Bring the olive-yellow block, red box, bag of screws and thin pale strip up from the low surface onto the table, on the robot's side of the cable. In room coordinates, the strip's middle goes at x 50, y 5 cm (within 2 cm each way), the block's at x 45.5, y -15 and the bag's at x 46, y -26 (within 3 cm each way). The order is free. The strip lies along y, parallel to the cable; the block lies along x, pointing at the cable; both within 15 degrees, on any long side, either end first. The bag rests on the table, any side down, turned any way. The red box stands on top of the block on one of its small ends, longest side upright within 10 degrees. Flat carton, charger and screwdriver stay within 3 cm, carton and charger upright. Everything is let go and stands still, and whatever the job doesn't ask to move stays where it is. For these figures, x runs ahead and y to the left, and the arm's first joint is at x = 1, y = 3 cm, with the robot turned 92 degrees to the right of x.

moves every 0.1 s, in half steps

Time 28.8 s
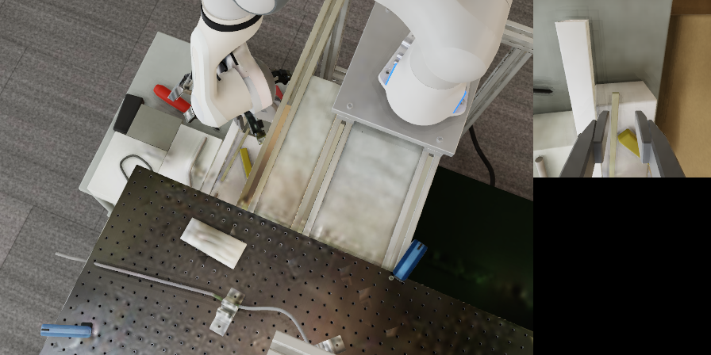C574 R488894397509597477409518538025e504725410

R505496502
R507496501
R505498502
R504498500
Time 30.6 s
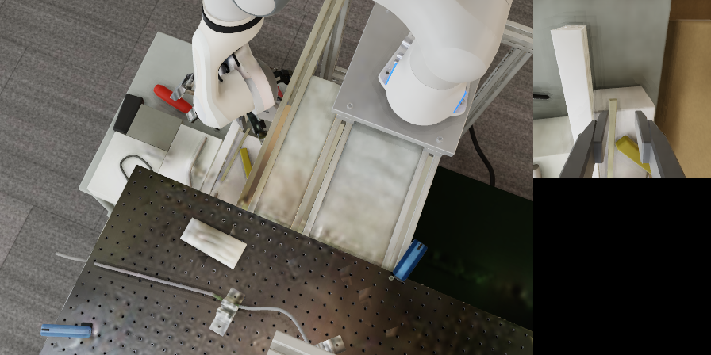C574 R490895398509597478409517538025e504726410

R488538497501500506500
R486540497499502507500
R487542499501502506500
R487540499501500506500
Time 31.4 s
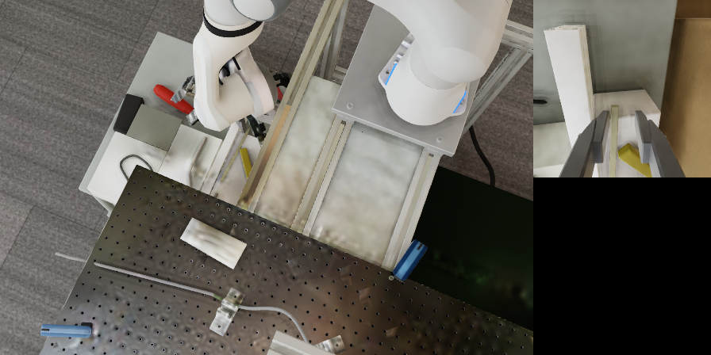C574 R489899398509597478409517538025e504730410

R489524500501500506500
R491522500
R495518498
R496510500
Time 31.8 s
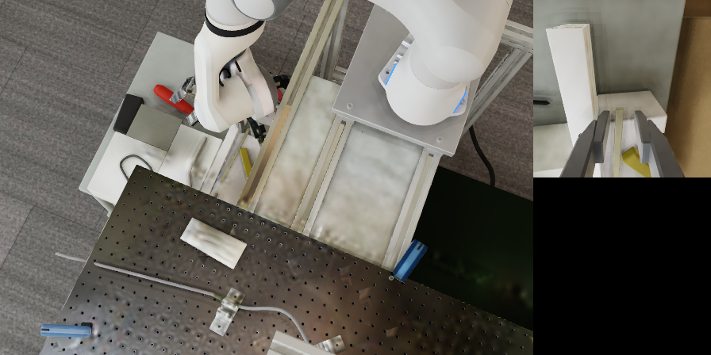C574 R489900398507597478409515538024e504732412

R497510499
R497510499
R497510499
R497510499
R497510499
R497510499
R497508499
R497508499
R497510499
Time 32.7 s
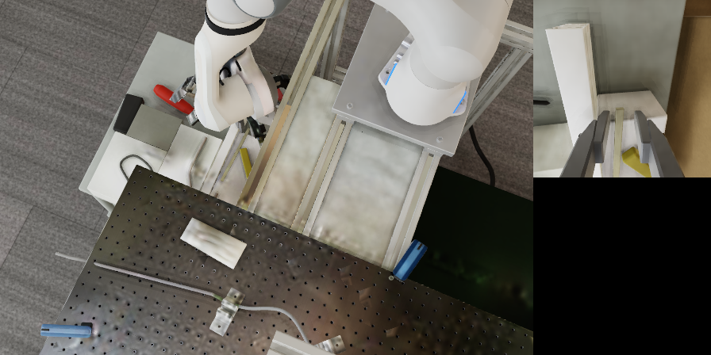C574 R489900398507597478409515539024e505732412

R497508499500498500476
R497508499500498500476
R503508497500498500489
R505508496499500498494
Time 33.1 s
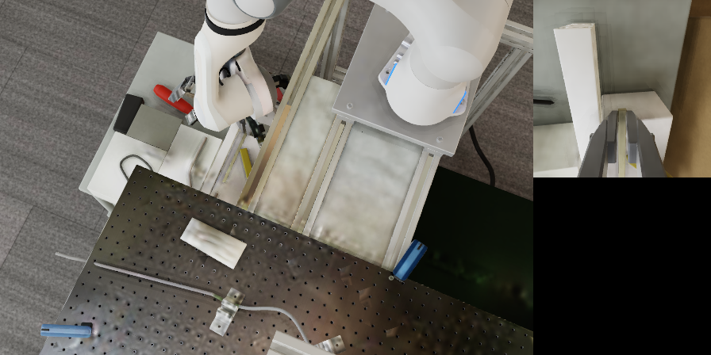C574 R487901398506597478409514538007e505732412

R505506496499500498494
R505506496499500498494
R505506496
R505506496
R505506496
R505506496
R505506496
R505506496
R505506496
R505506496
R505506496
R505506496
R505506496
R505506496
R505506496
R504490498
R500476500
R500464500
R500452500
R500430500
R500412500
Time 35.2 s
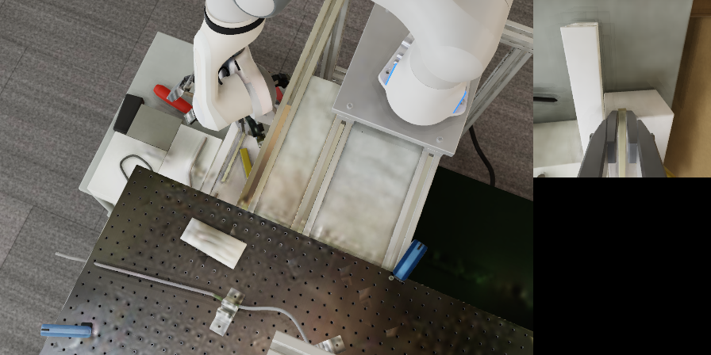C574 R486899398505598479408513538007e504730411

R480382500498508486494
R459360500495518474494
R436330497493530459494
R417308495496536450494
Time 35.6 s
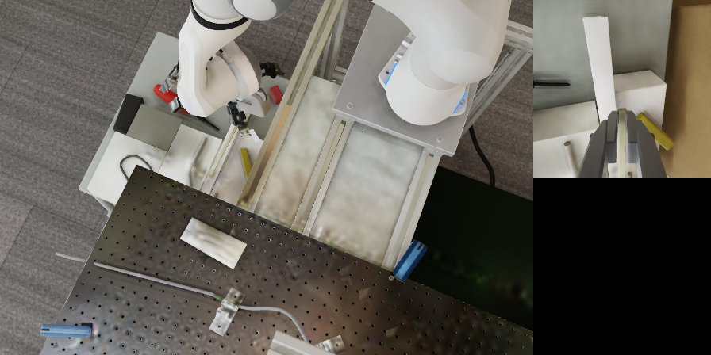C574 R480885399515595473414526544007e503716403

R431294476501540456494
R456294465504542463494
R510306448510544478494
R556312439515544485494
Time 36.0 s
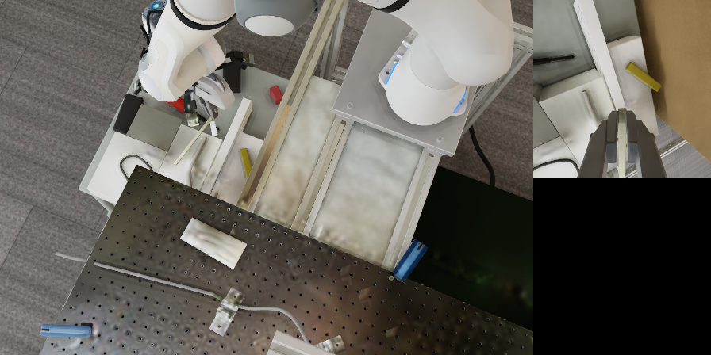C574 R470860394524592470429538560007e506697388

R594316426518542492494
R612314412523542499494
R620320400526544504494
R626324393527544506494
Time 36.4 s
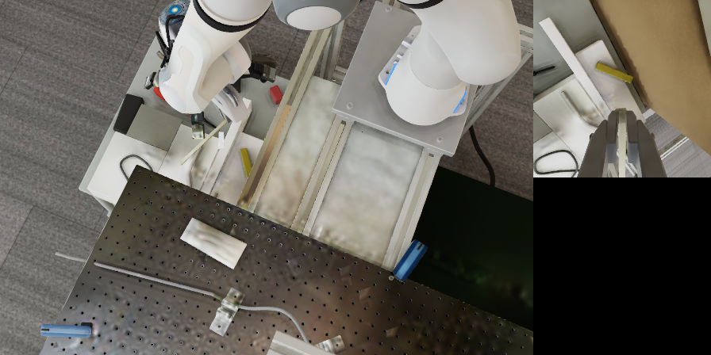C574 R481839383520595477442531576007e518675378

R629336385524546505494
R627346381522548506494
R625362376518548505494
R623374372516548506494
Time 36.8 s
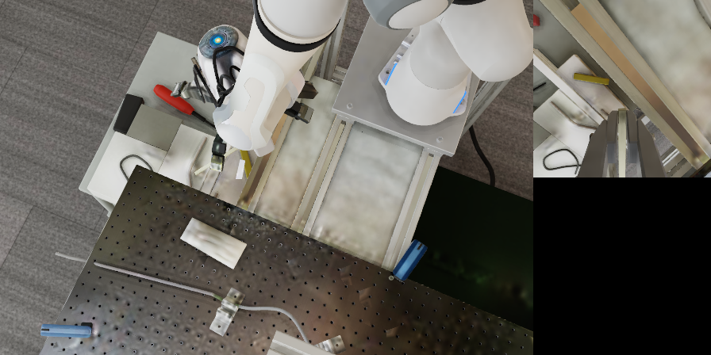C574 R496821365515598487459518589007e539658369

R621392367513546505494
R619404363511546504494
R616422356509544505494
R613434353509544505494
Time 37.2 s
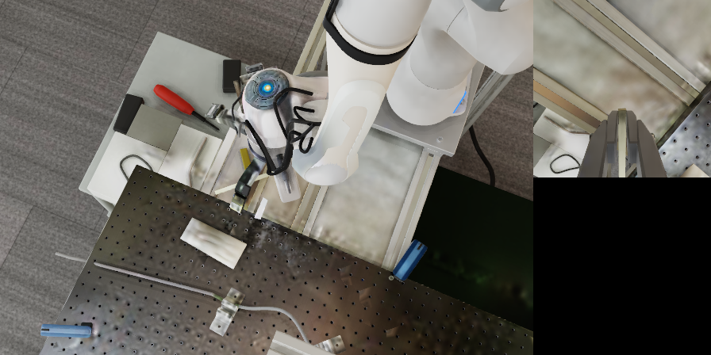C574 R511811343511599493478509597007e558649367

R610450347506542504494
R607460345506540504494
R602472344505540507494
R596480345503540507494
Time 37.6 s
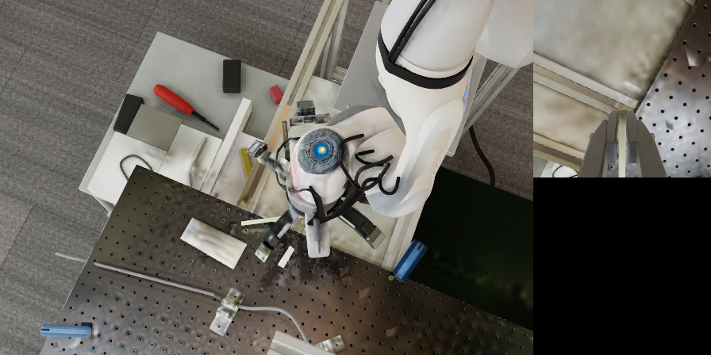C574 R526807318506600496496504600007e566648364

R591486343500540511494
R588496342501540513494
R586506341500540515494
R587514340499542518494
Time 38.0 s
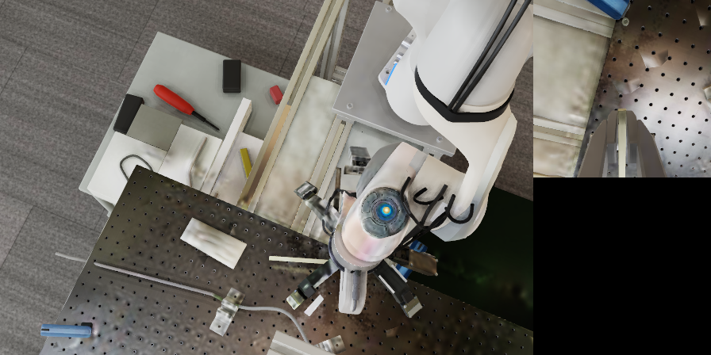C574 R540805294498600495513505599007e571650356

R583522344497542523494
R577528347497542528494
R563540368498538525494e602560393
R549550387499532522494e610568398
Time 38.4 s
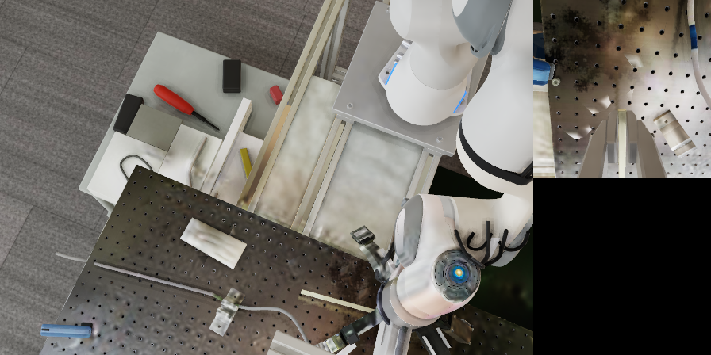C574 R554810272486599495529509595007e580656342

R525560426501524517494
R509562455500518511494
R495554478501514506494
R487540490499512503494e537538464
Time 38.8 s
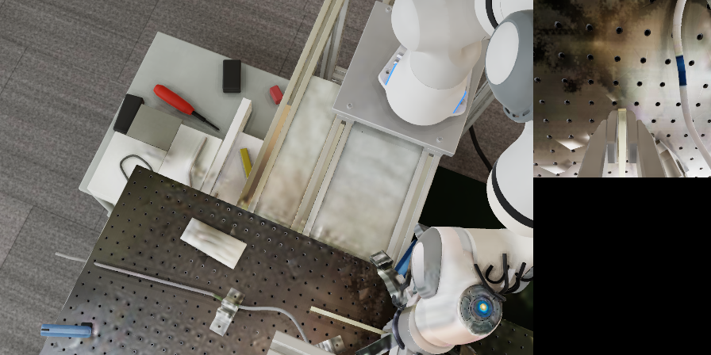C574 R556821265480598497533510594007e590665330

R492522492498512501494e534526479
R499510492496508502494
R503496492496506502494
R504488494496506500494
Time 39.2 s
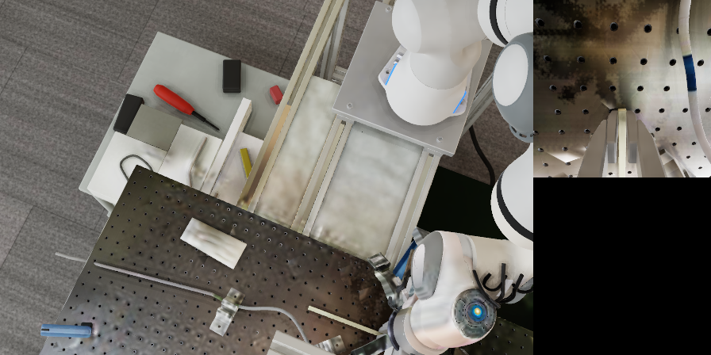C574 R556824265479598497535510593007e592669327

R503488497
R501488497
R503488497
R503488497
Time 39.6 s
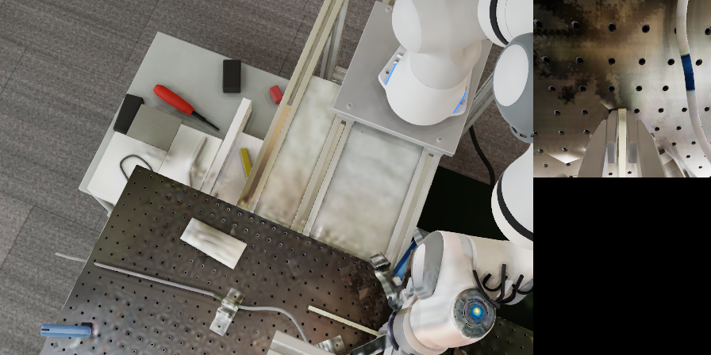C574 R556824265480598497536511593007e593669327

R504488498
R502490499
R502492499
R501492502
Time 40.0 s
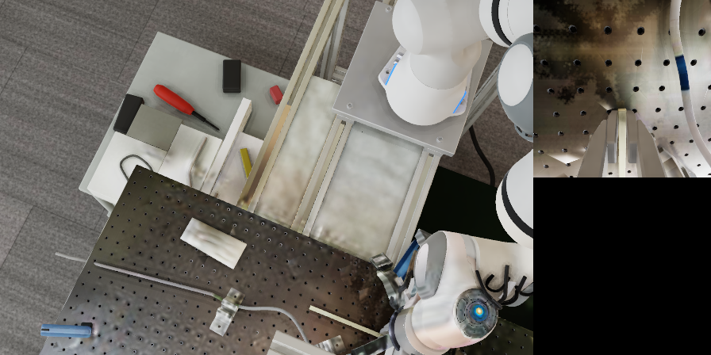C574 R556824264479598496538512592007e594669327

R499494503
R499494503
R502496504
R503496503
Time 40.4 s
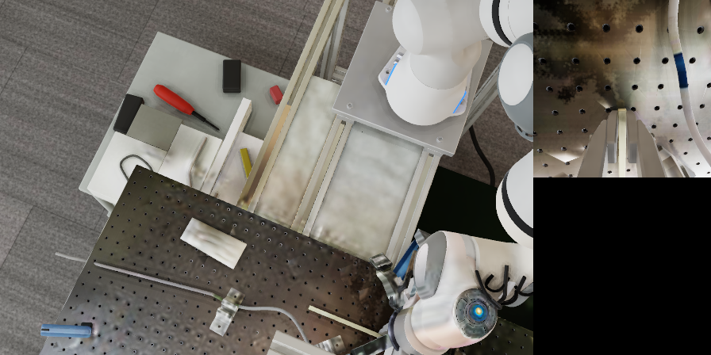C574 R555823264479598496538512592007e594669327

R503496503
R503496503
R504498505
R502498506
R502500506
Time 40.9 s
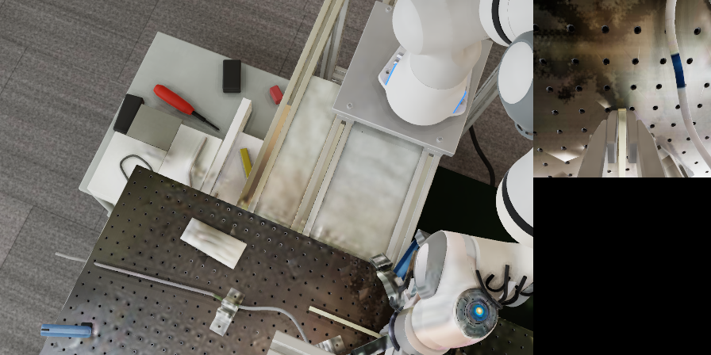C574 R556823264479598496538512592007e594669327

R502500506
R502500504
hold
hold
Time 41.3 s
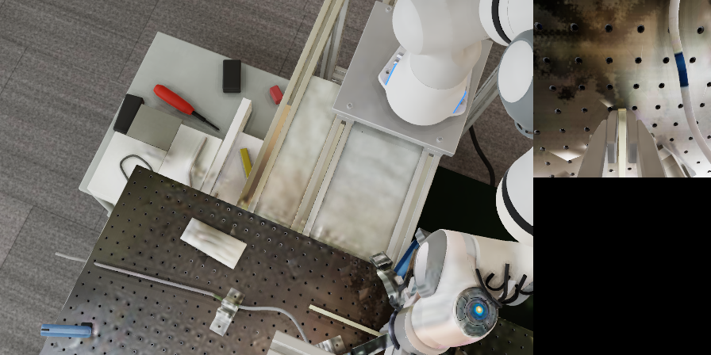C574 R556823264479598496538512592007e594669328

hold
hold
R500502500500500500520
R500502500500500500520
R500502500500500500515
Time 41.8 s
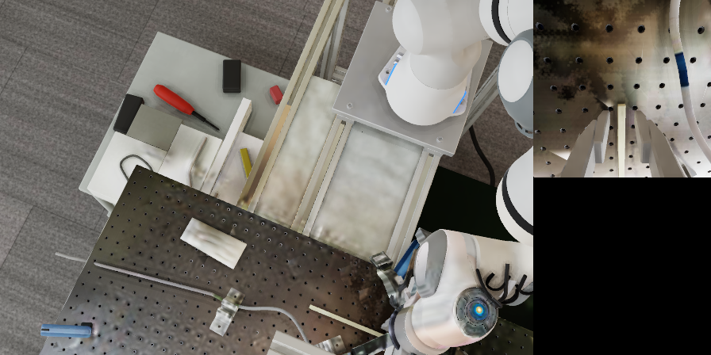C574 R556823265480598496538511592025e594668328

hold
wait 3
R500486500
R500472500
R497456503500498500500
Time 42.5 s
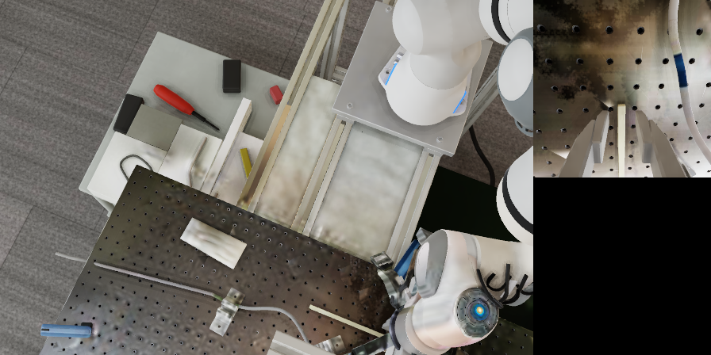C574 R556822264480598496538511592026e593668329

R494444507
R486442517500492500513e500460546
R481446528501490497513e492458547
R473452542500486496507
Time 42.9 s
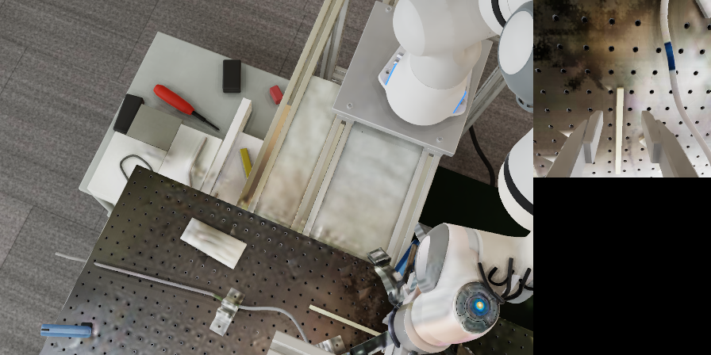C574 R555815266481598496534511593038e592663334

R467458554499484492500
R448462577499476487500
R431460598496468482500
R414460618495460478500
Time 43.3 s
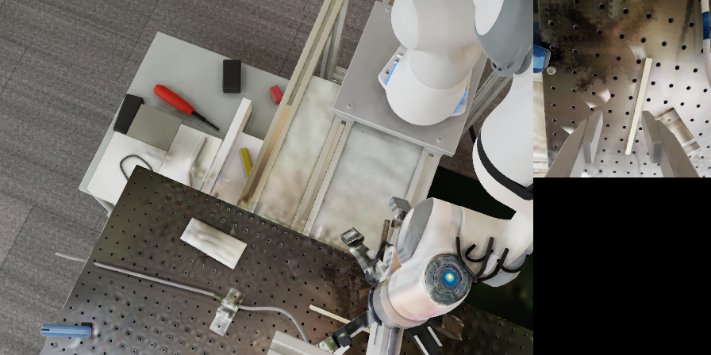C574 R547811277489599496522506597038e583657341

R403460634494454476500
R396464641492450482500
R396470641492448486500
R398480642490446491500
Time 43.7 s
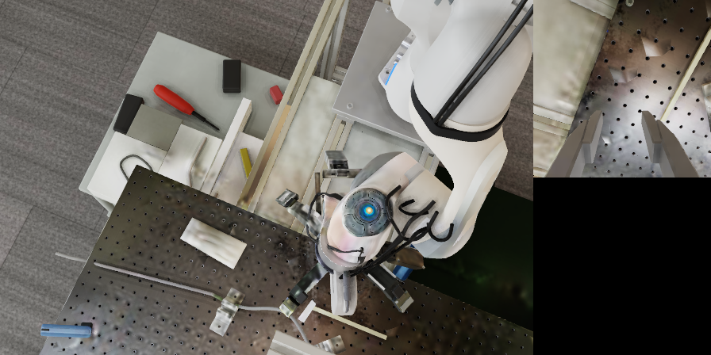C574 R531807299501600492497508600038e569651354

R401490643489446494500
R399502640486444497500
R395510639485442500500
R389520640480440504500
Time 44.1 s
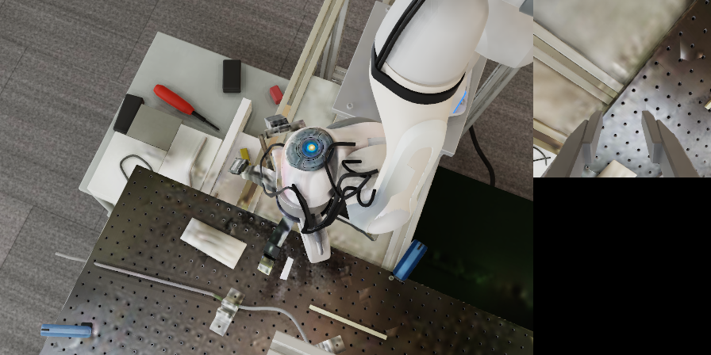C574 R517807319505599487471514595038e563649362

R380530641477438508500
R371546645474434509500e400530520
R361562647470430511500e375544517
R350582646466428513500e343564520
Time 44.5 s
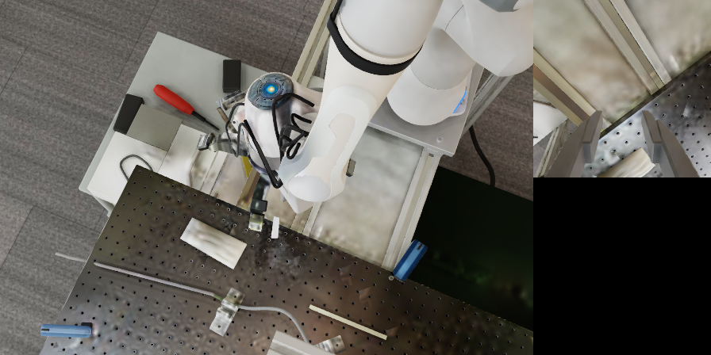C574 R505809335506597479447521582038e555650367

R336600650462426512500e318584529
R327618654457428512500e297608540
R321632656453430512500e286632554
R322648653449434509500e281658569
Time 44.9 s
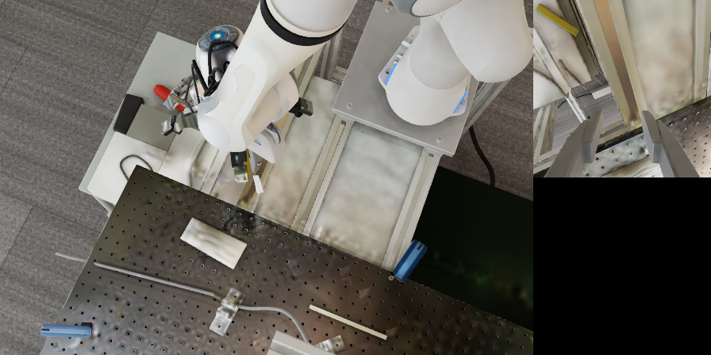C574 R488817352511592463423532555038e538658373

R328658647450442506500e287684582
R343666631454448500500
R365668611460454493500
R382672590465454489500
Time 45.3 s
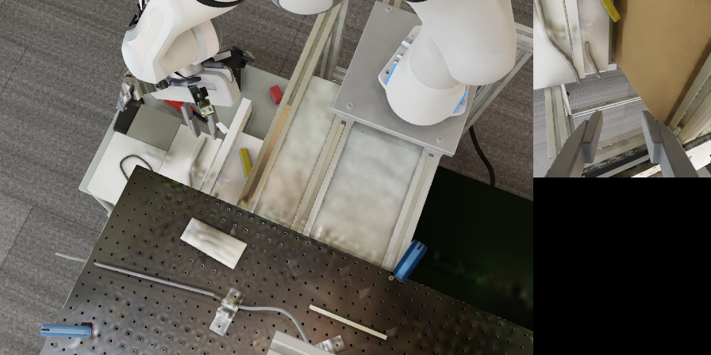C574 R466834372521580443411540523038e513681387

R393668579468454488500
R423638559481466491500
R449640557484464494500
R471644558488460497500
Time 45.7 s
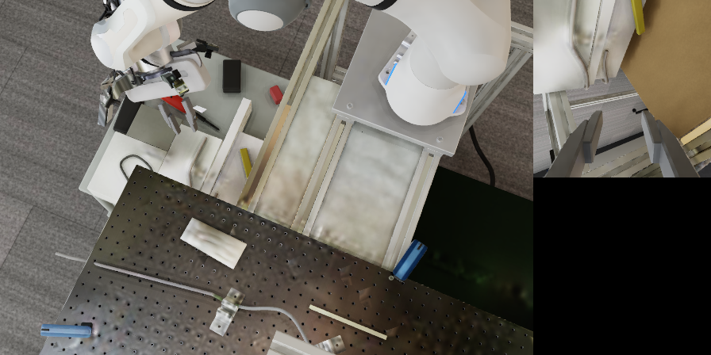C574 R455851380534570437410544501038e502709396

R511644550494454507500
R542650543501452517500
R595644524511450530500
R631632506518452542500
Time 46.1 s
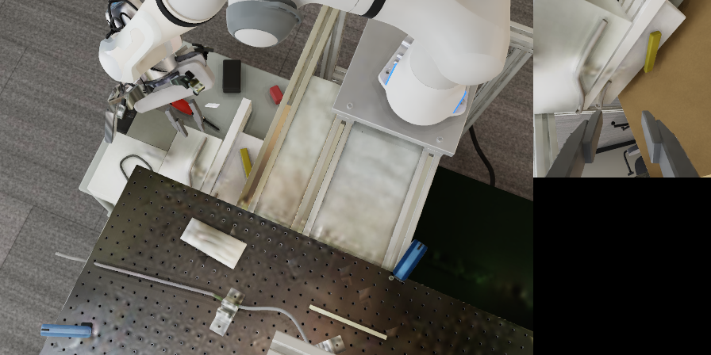C574 R459870386538574444407532479038e501724397

R652614493523458547500
R663592484524464544500
R638570486519476533500
R609556496514484522500
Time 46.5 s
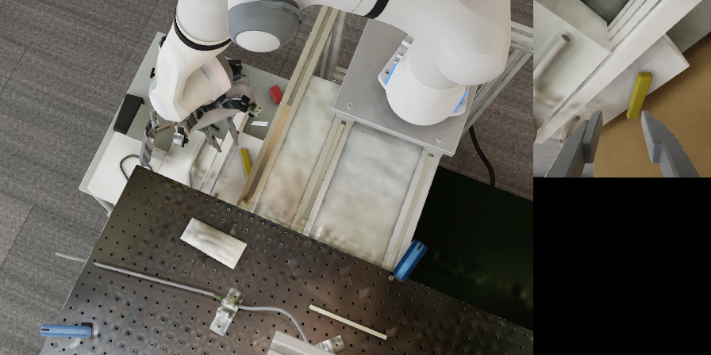C574 R479886382528586457408512464038e500721394

R568548505510492513500
R536546513506498508500
R518538516504502505500
R513532514
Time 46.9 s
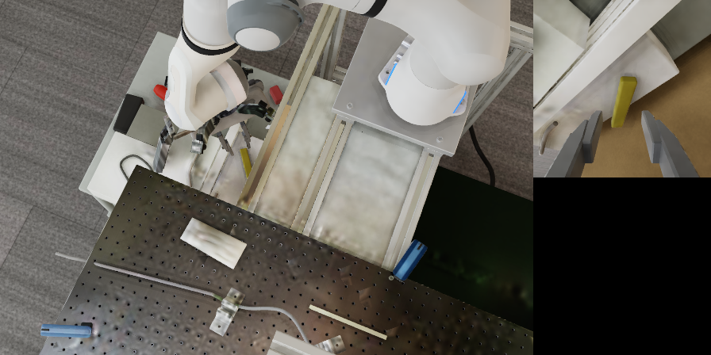C574 R484889382526588460408509461038e500722395

R512528512
R510526509
R509526507
R509526507
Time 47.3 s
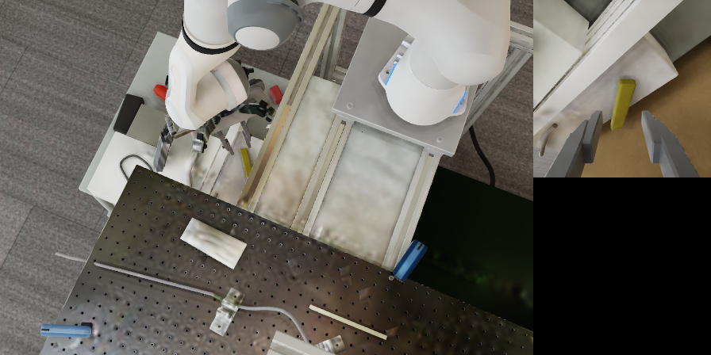C574 R484890382525588460408509462038e501722395

R509524507
R507520506
R502512504
R496504502
